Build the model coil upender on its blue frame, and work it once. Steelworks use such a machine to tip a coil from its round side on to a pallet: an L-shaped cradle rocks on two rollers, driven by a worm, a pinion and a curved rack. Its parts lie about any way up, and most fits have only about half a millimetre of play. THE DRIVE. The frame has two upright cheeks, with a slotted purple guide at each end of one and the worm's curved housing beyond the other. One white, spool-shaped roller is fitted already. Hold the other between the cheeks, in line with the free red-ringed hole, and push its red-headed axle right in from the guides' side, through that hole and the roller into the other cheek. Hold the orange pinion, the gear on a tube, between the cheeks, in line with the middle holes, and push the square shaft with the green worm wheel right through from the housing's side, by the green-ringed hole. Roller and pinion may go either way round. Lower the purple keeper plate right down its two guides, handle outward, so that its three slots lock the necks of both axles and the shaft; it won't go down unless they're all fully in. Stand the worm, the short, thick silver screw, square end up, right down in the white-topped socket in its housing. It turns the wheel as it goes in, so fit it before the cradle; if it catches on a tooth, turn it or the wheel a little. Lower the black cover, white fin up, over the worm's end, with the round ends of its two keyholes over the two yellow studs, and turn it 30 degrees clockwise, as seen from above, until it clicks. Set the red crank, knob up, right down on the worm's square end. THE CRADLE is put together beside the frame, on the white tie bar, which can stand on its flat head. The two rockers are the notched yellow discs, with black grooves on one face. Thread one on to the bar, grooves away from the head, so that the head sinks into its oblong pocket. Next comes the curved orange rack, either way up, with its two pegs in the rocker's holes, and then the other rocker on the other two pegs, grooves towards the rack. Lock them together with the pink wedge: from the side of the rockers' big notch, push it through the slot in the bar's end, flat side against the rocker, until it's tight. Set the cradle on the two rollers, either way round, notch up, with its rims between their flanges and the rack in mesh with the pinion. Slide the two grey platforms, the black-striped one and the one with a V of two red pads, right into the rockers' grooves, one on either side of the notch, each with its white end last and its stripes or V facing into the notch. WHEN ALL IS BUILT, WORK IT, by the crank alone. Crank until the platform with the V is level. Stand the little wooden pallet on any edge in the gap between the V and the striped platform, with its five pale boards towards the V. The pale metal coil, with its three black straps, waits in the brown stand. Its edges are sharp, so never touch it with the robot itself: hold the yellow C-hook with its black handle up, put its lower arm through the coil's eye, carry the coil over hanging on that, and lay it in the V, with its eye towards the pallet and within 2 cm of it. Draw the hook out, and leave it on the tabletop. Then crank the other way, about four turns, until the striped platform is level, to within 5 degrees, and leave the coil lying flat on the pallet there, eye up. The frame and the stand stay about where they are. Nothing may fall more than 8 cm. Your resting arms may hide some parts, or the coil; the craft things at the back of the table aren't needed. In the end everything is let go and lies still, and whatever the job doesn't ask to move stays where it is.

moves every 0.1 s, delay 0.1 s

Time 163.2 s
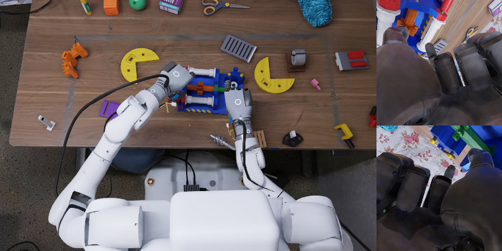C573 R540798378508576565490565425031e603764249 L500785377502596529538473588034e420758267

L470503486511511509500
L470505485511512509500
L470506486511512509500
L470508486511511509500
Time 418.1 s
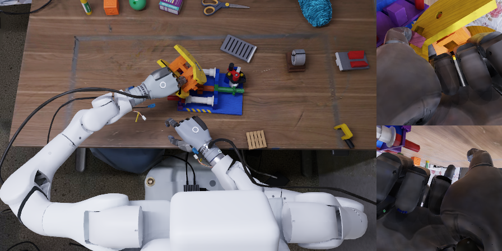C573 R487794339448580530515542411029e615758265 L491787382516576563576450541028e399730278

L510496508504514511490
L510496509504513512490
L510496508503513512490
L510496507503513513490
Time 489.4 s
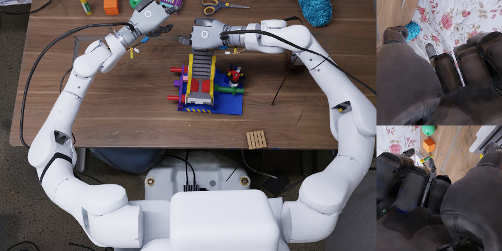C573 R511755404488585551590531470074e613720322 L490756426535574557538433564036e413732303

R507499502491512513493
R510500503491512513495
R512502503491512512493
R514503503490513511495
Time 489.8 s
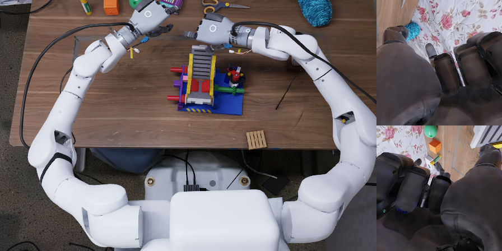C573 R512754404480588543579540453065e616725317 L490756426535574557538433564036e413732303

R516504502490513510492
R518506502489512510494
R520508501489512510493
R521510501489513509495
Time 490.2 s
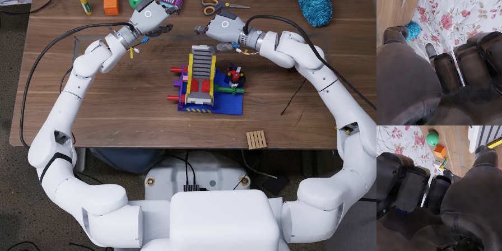C573 R518755405473591533563542434053e620729311 L490756426535574557538433564036e413732303

R522512499488512509493
R522513498487512509494
R524515498487512508493
R524516496487512507500
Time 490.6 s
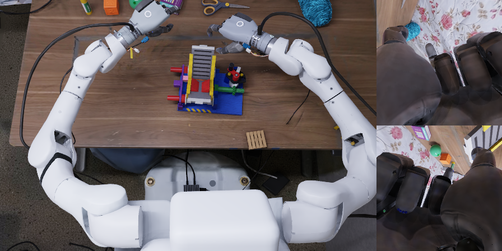C573 R527759406464591520542535416040e624732303 L490756426535574557538433564036e413732303

R525518494486512507500
R524519493486511507500
R523520492487510506500
R520518492489509505500
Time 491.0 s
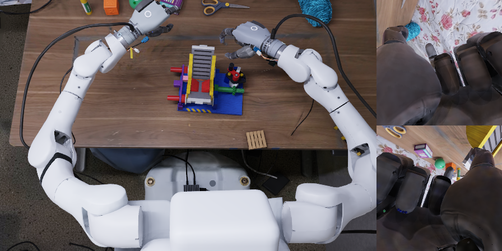C573 R536766403457590507525520405036e627733296 L490756426535574557538433564036e413732303

R516514492491507503500
R512511493492505502500
R509508495494504502500
R508507496496504502500
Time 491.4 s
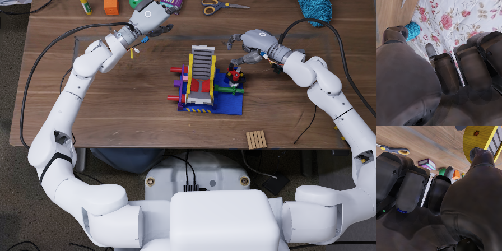C573 R541771401453588500516508402036e630733292 L490756426535574557538433564036e413732303

R507506496496503502500
R506506497496503501500
R507506498497503501500
R506505497497503501500
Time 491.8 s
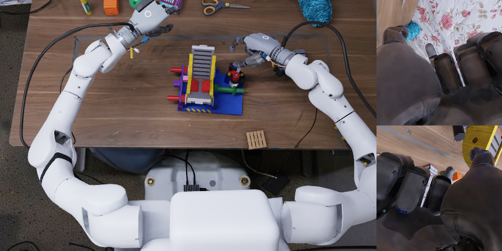C573 R543773399451587497512503401036e630733290 L490756426535574557538433564036e413732303

R506504498497502501500
R503502499
R503501501
R502500501
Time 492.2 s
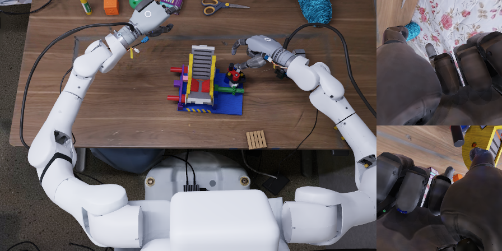C573 R545774398450586495510500401036e631733289 L490756426535574557538433564036e413732303

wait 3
R499509501
R497517501
R495519499
R495516498
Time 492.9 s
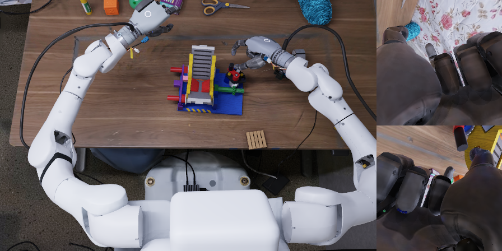C573 R545777399450587495510500400036e630734289 L490756426535574557538433564036e413732303

R495514499
R495512499
R496511498
R497509499
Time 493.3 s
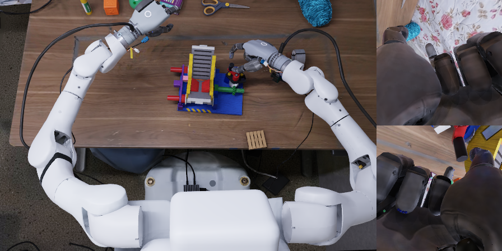C573 R544782399450587495510500400036e629736289 L490756426535574557538433564036e413732303

R497509499
R497508499
R496509499
R497506499500500500487
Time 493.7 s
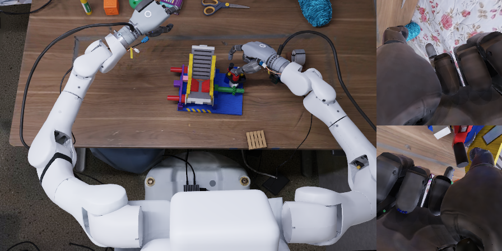C573 R543785399450587495510500400036e628737289 L490756426535574557538433564036e413732303

R498504499500500500487
R499502500
R499502499
R498502499
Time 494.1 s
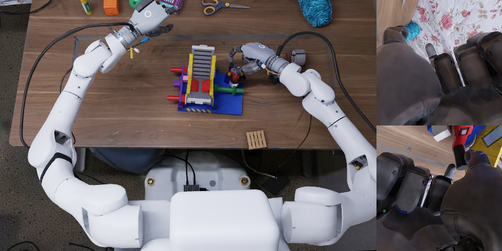C573 R543786399450587495510500400023e628738289 L490756426535574557538433564036e413732303

R498501499
R498501499500500500477
R499501499500500500477
R499502500500500500488
R499502500500500500488
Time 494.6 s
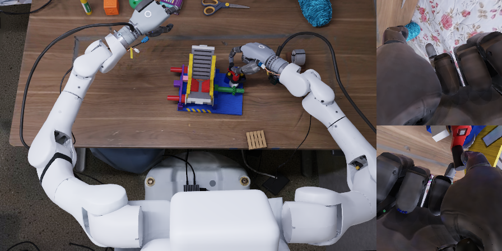C573 R542786398450586495510500400015e628738289 L490756426535574557538433564036e413732303

R499501500500500500488
R499501499
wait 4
R497501497
R494501494
R493501488
R493502483
R497502480
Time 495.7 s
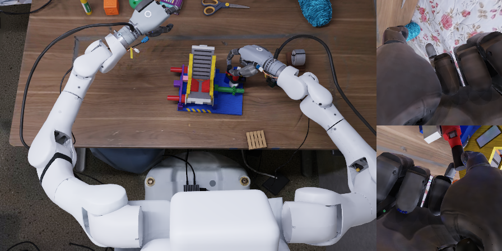C573 R540786396450586496510500400015e628738288 L490756426535574557538433564036e413732303

R501502479
R507502480
R511502481
R516502486
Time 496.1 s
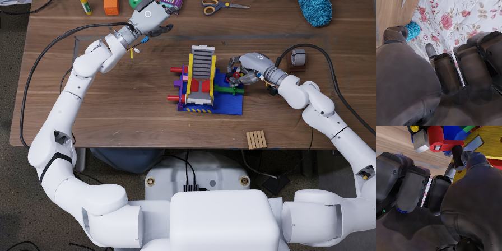C573 R541786388450586496510501400015e632735282 L490756426535574557538433564036e413732303

R519503489
R520503495
R521503500
R521503506
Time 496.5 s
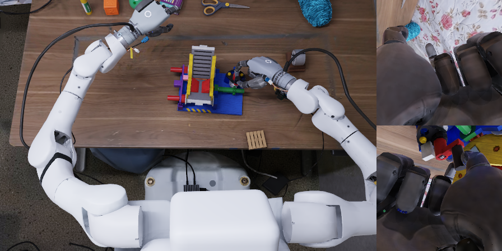C573 R548786385450586496510501401015e635731279 L490756426535574557538433564036e413732303

R521503511
R518502517e494509506
R514502522e492512510
R508502525
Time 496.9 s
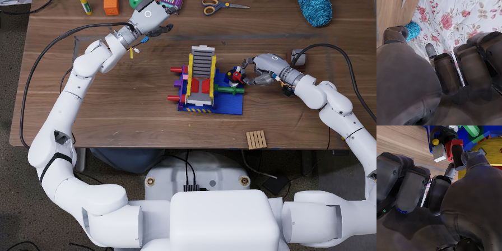C573 R553786387450586494512500401015e635731279 L490756426535574557538433564036e413732303

R501502522
R493502518
R488502516
R483502511
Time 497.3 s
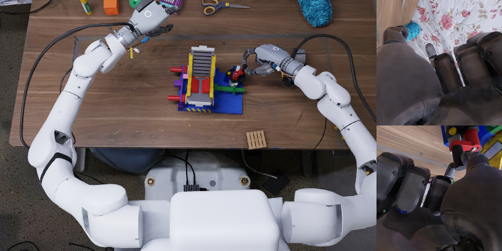C573 R554786397450587496509501400015e631735285 L490756426535574557538433564036e413732303

R480502507
R478502501
R477501497
R477502490
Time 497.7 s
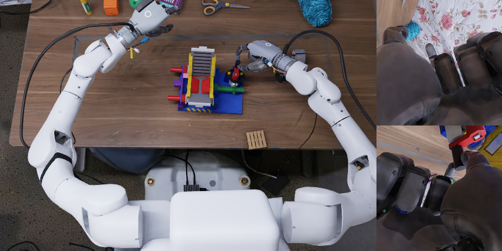C573 R547786401450587497508501400015e628738289 L490756426535574557538433564036e413732303

R478502485
R483503480
R487504478
R496504478
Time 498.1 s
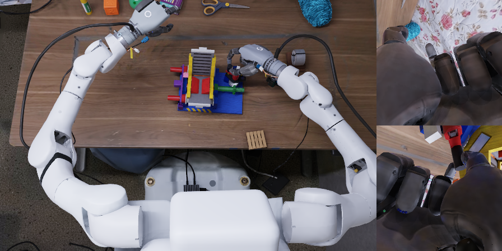C573 R540786396450586496509501400015e628739287 L490756426535574557538433564036e413732303

R502503478
R508503480
R511503482
R516502486
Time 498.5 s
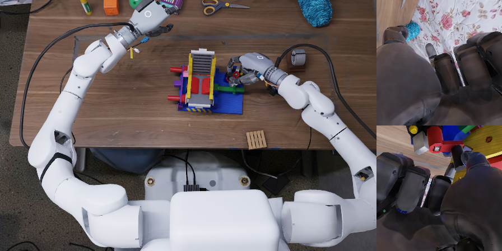C573 R541786388450586496510501400015e631736281 L490756426535574557538433564036e413732303

R519502489
R521502495
R520503500
R514503501
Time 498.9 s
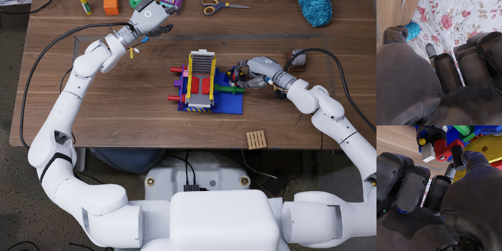C573 R548786385450586496510501401015e635732278 L490756426535574557538433564036e413732303

R512503504
R510502505
R510502506
R509502506
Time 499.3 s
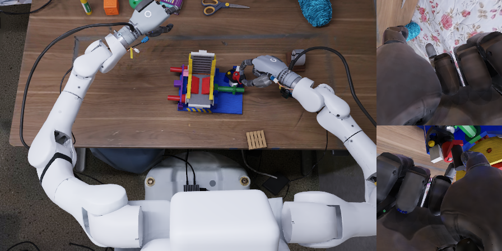C573 R552786386450586496510501401015e635731278 L490756426535574557538433564036e413732303

R506502504
R505502505
R505502506e496507502
R505502506e496507502
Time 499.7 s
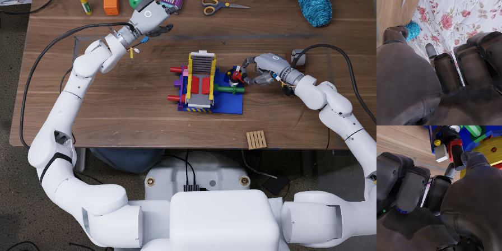C573 R553786388450586495510501401015e635732279 L490756426535574557538433564036e413732303

R505502505
R503502502
R502502501
R502502501
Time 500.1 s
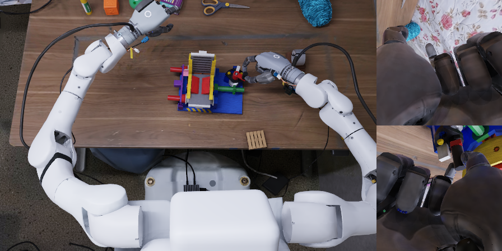C573 R554786389450586495510500401014e634733279 L490756426535574557538433564036e413732303

R502502501
R502502501
R502502501
R501502501
R501502500
R501502500
R501502500
R501502500
R501502500
R502502504
R502502507499499500490
R501502505
R500502505
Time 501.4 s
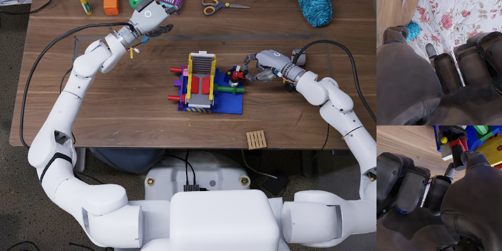C573 R555786392450586495510500401014e633734281 L490756426535574557538433564036e413732303

R499502505
R499501505
R499501504
R498501504
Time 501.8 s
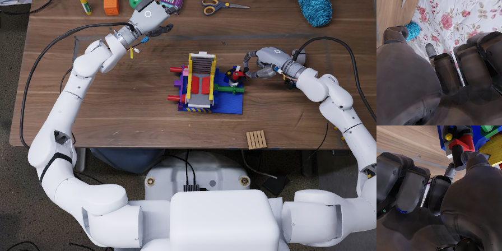C573 R555786394450586495510500401014e632735283 L490756426535574557538433564036e413732303

R498501502
hold
R499501499
R499501499
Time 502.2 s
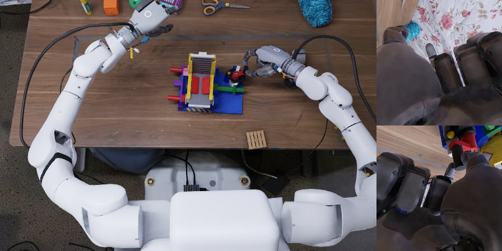C573 R555786395450586495510500401014e631735284 L490756426535574557538433564036e413732303

R499501499
R499501498
R499501498
R499501498
R499501498
R499501498
R499501498
R499501499
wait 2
R499501499500500500514
R499501499500500500507
hold
R500497502
R501495503
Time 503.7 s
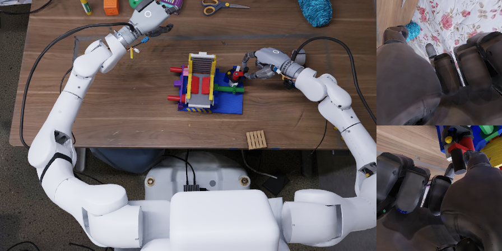C573 R555788394450587494511499401019e631736284 L490756426535574557538433564036e413732303

R501495503
R501496503501500500515
R501496503501500500515
R501497503501500500507
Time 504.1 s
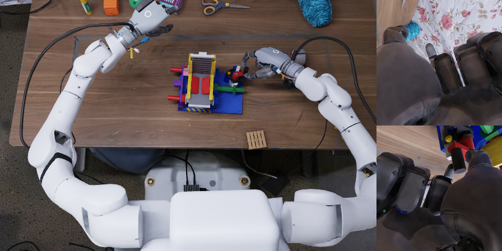C573 R555787394450587494511499401028e631736284 L490756426535574557538433564036e413732303

R500497502
R500497501
R500497501
R500498501
R500498502
R503490502
R505483502
R508473503
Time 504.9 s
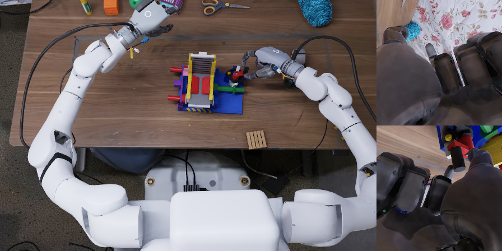C573 R555786394450587494511499401031e632735284 L490756426535574557538433564036e413732303

R509469503
R507479503
R504491503
R501497501
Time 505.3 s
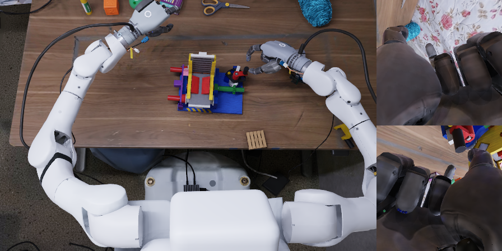C573 R557778395450587494511500401031e634731283 L490756426535574557538433564036e413732303

R500497501
R500497501
R501497502
R501497502
R501497502
R501497501
R501497501
R501497502
R500496502
R500496502
R504493488501500500511
R508490474501500500511
R510492471500500500506
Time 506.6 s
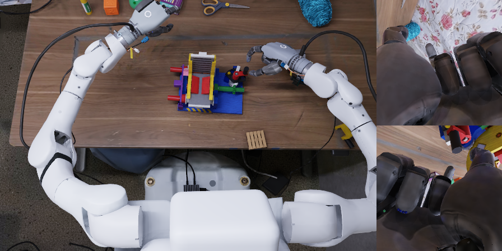C573 R558777393450586494511500401036e635730282 L490756426535574557538433564036e413732303

R510500469500499500512
R510504466500499500511e505493470
R509507468499499499505e501503469
R509509470500500501511
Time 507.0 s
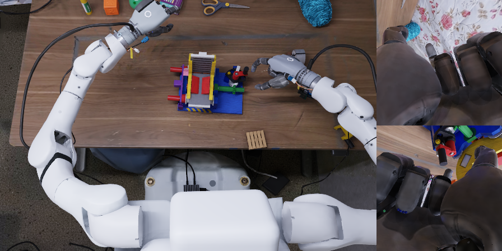C573 R563776379451587494512500401050e640722270 L490756426535574557538433564036e413732303

R510510470501500501511
R509513471500499500506e496511470
R509514470500499500511e493517468
R509512471500500501510
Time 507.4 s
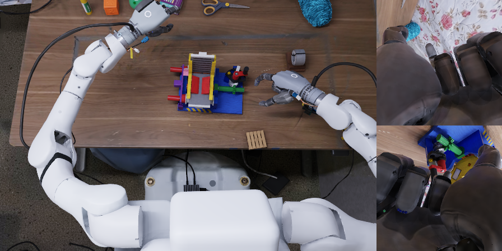C573 R566781367451587493514500401063e640724259 L490756426535574557538433564036e413732303

R509511474500500501505
R509513474500500501509
R510517473500501500509
R509516475500501500505e493507476
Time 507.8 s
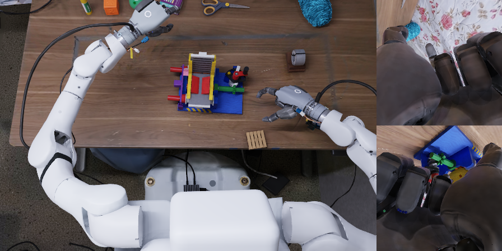C573 R569786358450587493515500401074e638726249 L490756426535574557538433564036e413732303

R508517476e492508480
R508519478
R508519480
R505511489
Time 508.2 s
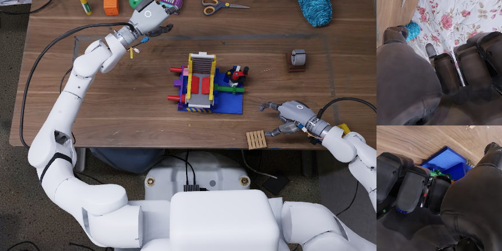C573 R573794347451587493514500401078e636729241 L490756426535574557538433564036e413732303

R504509492500500501500
R503510492
R503512492
R502509493
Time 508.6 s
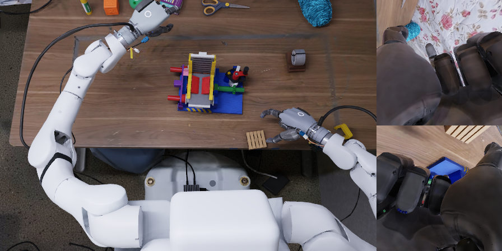C573 R575800342450587493515500401078e635729238 L490756426535574557538433564036e413732303

R502507495
R501505496
R501505496
R501505496
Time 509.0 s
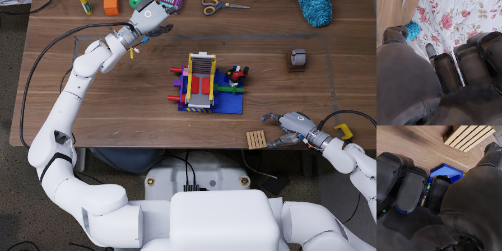C573 R576803340450587493514500401078e634730237 L490756426535574557538433564036e413732303

R502505496
R501503497
hold
hold
